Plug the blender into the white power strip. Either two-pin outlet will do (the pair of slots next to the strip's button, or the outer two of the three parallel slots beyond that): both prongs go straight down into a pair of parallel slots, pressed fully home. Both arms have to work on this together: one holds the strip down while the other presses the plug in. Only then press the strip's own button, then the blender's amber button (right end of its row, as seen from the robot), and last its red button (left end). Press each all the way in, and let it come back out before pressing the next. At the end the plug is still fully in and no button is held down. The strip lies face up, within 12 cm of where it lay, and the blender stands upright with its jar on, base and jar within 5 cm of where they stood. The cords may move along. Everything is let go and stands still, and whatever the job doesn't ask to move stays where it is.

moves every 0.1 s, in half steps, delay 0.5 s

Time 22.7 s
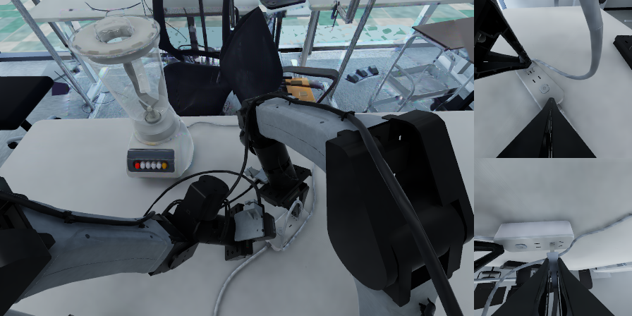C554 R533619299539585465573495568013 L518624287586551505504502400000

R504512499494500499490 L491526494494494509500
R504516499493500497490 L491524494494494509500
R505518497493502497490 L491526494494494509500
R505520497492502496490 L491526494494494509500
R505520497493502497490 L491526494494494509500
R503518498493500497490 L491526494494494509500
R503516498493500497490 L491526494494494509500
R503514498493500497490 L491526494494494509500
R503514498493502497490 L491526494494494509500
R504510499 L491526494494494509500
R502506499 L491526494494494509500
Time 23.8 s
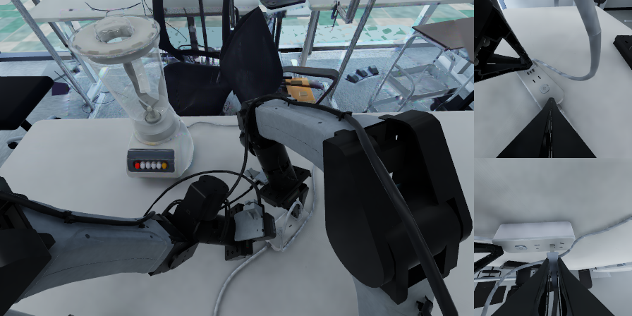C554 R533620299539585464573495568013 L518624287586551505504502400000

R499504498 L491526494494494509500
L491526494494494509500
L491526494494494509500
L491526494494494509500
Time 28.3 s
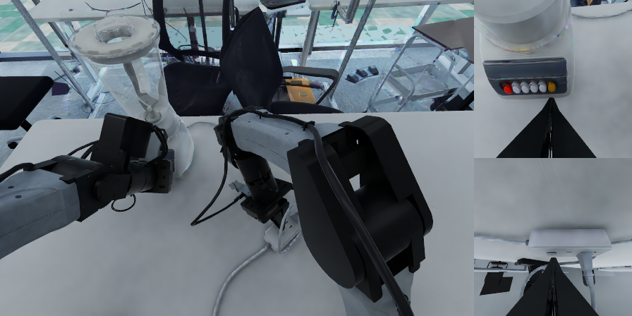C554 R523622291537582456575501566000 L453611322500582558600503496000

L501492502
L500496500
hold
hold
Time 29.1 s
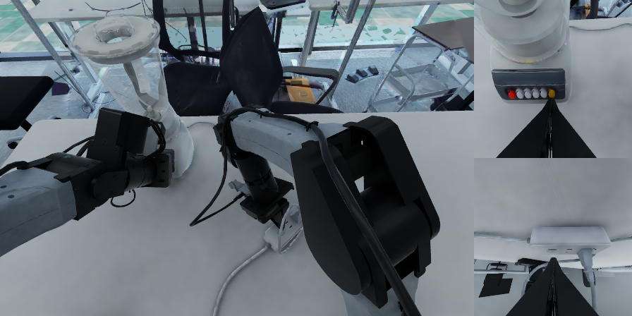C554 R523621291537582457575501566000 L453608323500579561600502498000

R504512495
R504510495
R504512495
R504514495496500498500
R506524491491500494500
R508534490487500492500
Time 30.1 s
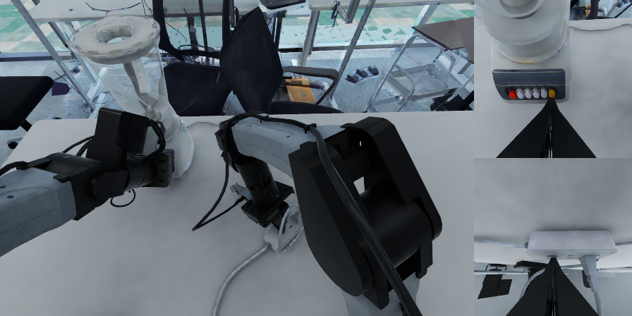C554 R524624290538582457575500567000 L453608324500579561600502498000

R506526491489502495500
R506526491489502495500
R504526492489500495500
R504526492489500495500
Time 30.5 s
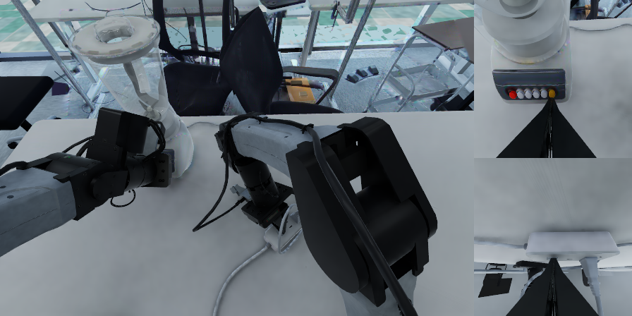C554 R524625290539581456575500567000 L453608324500579561600502498000

R504526492489502495500
R504526492489502495500
R504526492489502495500
R504526492490502497500
R503526493490502497500
R502500496496502498500 L500502500
R501472502501504502500 L501504502
R483470521504504502500 L501506504
R465468544508502504500 L501508504
R440476571519500513500 L500514507
R432492574520498515500 L501518509
R440486574523498516520 L500526507
R450476574524498517520 L500532507493500500500
R466470560520498515532 L498538504490500502500
R477474543515498511520 L498542497487500502500
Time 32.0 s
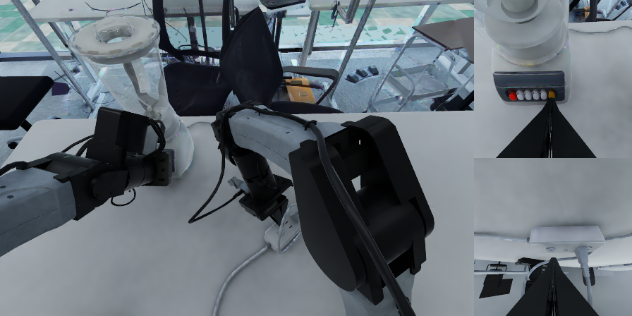C554 R521620294538583459575499566000 L453608324500578562600501498000

R489488522505498507509 L498534497488500501500
R495496511 L496524498491500501500
R499500506 L497522500493500500500
R499502506 L499522498493500500500
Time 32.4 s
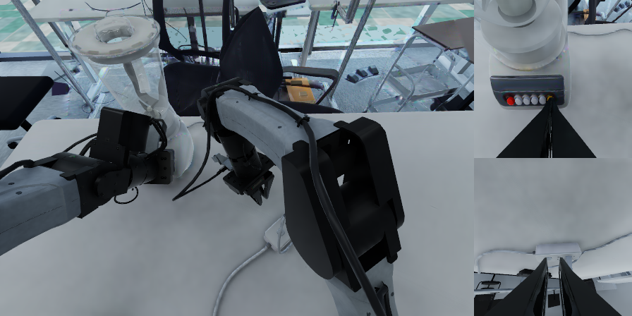C554 R512616307531592474574494567025 L454609326501578563600501497000

R499502506 L499522498493498500500
R499502506 L496522498493498500500
R498502504 L496518498493498500500
R500504503 L499518498493498500500
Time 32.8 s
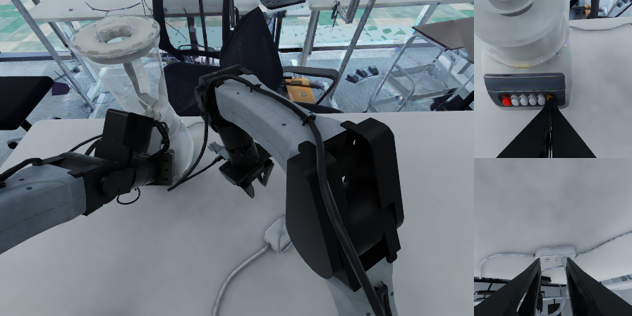C554 R510613310528594479574493567039 L453611326500579561600502497000

L499518498493498500500
L497518495493498500500
L497518495
L497518495
L497516495
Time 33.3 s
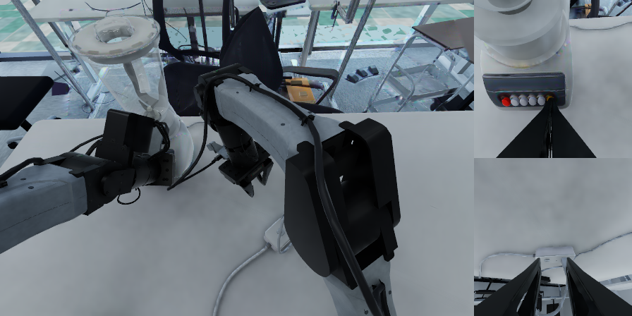C554 R510613311528594479573493568039 L454611326500579561600502497000

L495516493
L495518493
L498518494
L498496487499498498500
L501476480502498496500
L489468474
L477456474504498495500
L447466481504498495500
L426476488
L431492495
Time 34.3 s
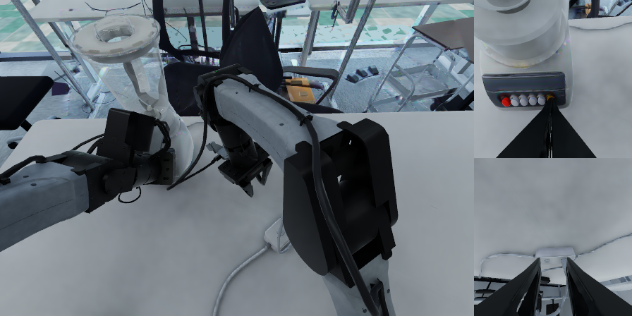C554 R510614311527594479573494568039 L454611326500580560600502497000

L448504500502510499500
L477508502502512499500
L491510504502510499500
L503512500499510498500
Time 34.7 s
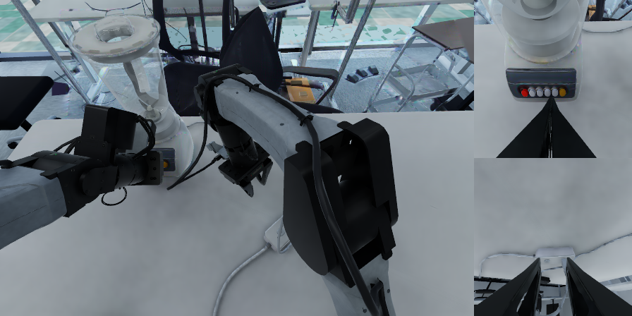C554 R510614311527594479573494568039 L446607324498579561600501502000

L505510497498506497500
L507504495
L507502495
L507502495
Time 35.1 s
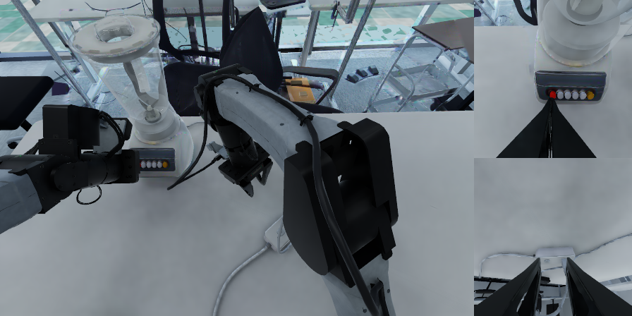C554 R510614311527594479573494568039 L436607325497578562600502502000

L505502494
L504502495
hold
L502496499
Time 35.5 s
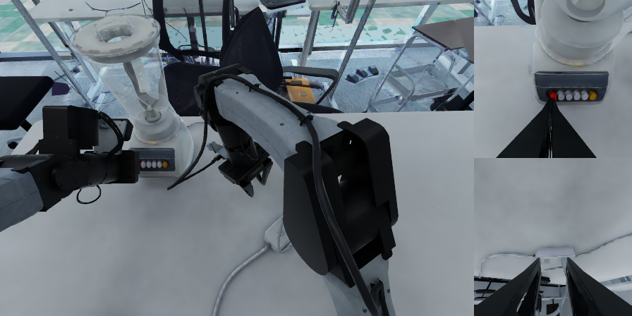C554 R510614311527594479573494568039 L436608325499579561600501500000

L500496500
L500496500
L500494500
L498494501
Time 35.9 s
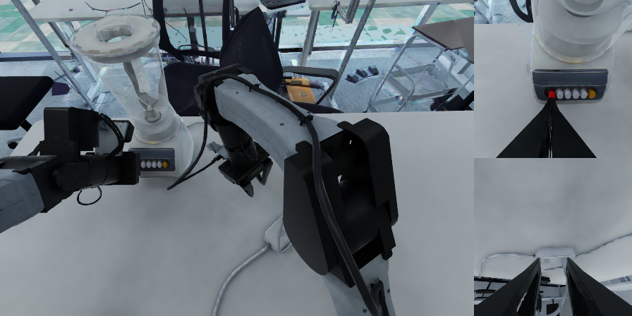C554 R510614311527594479573494568039 L436609325500579561600500499000

L498494501
L498496501
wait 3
L502504506
L502510510
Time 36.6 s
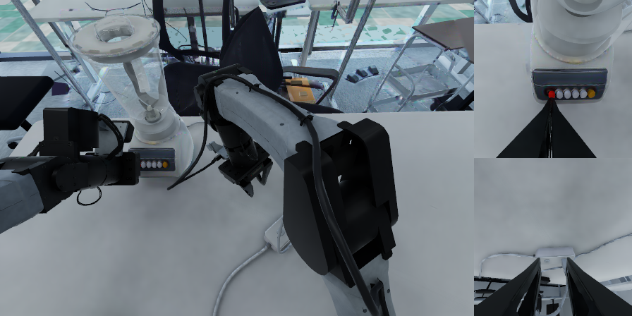C554 R510614311527594479573494568039 L436609325501579561600500499000

L502520510
L501534509493502500500
L503544500488502501500
L503546498486502500500
L502534496488500501500
L502528496490500500500
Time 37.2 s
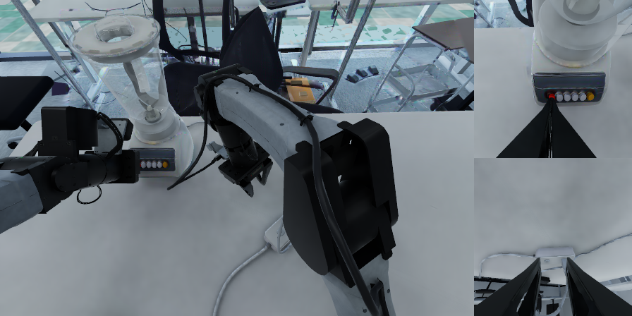C554 R510614311527594479573494568039 L436607326500577563600500499000

L503522498493500500500
L503522498493500500500
L503522498493500500500
L503522498493500500500
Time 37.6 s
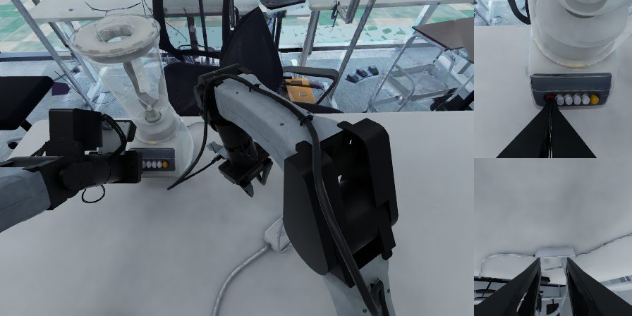C554 R510614311527594479573494568039 L436611327501579562600500499000

L500522497493500500500
L499522496493500500500
L502520496493500500500
L502520496493500500500
L502520496493500500500
L502520496493500500500
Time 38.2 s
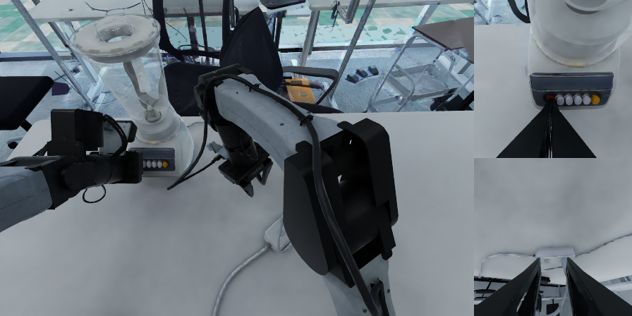C554 R510614311527594479573494568039 L436611327501579562600500499000

L502520496493500500500
L501496487496500501500
L501474477497502500500
L501448456497502500514
L502416450506500501512
L499398450512500499521
L499398450512500499512
L499408460512500499518
L499418467513500501513
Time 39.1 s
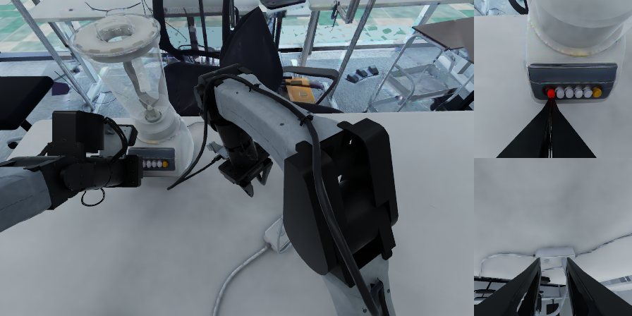C554 R510614311527594479573494568039 L436612323501582557600500498002

L498436480510500500519
L498448487508500501513
L498460497508500501506
L498466501508500501500
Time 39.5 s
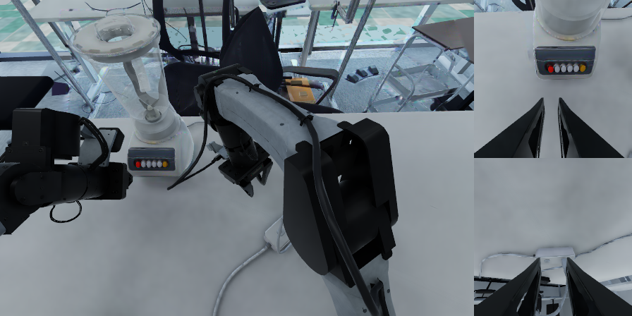C554 R510614311527594479573494568039 L436602311501583555600500498027

L498470504508500501500
L498470504508500501500
L498470504508500501500
L498470504508500501500
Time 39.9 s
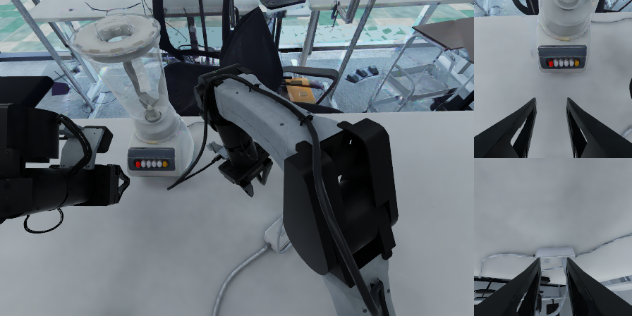C554 R510614311527594479573494568039 L436596306501583556600500498048

L498476504507500500500
L498486504
L498496501
hold
hold
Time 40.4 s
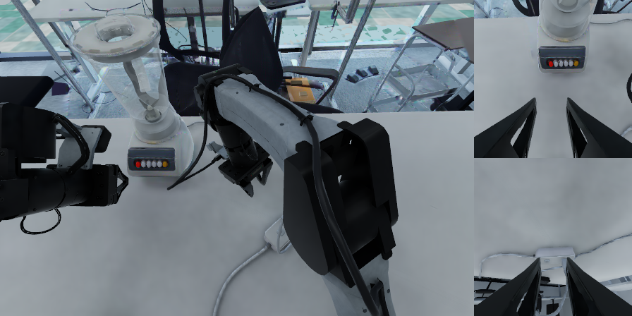C554 R510614311527594479573494568039 L436594306501582557600500498048

hold
hold
hold
hold
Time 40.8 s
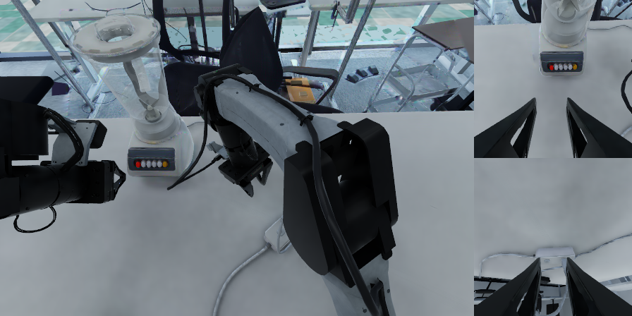C554 R510614311527594479573494568039 L436592307501581559600501498048

hold
hold
hold
hold
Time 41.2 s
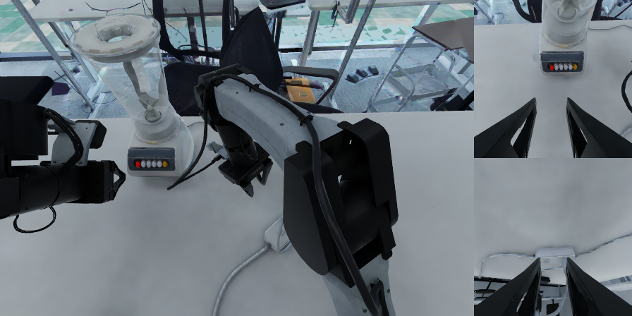C554 R510614311527594479573494568039 L436592307501581559600501498048

hold
hold
hold
hold
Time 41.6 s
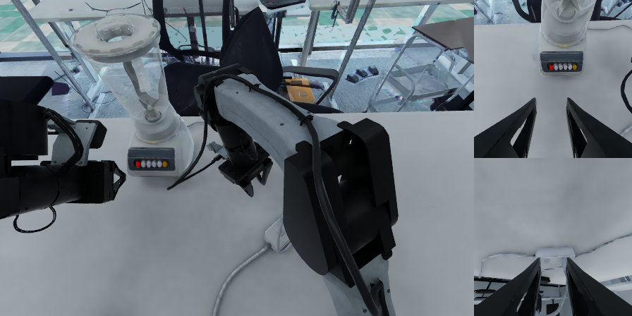C554 R510614311527594479573494568039 L436592307501581559600500498048

done
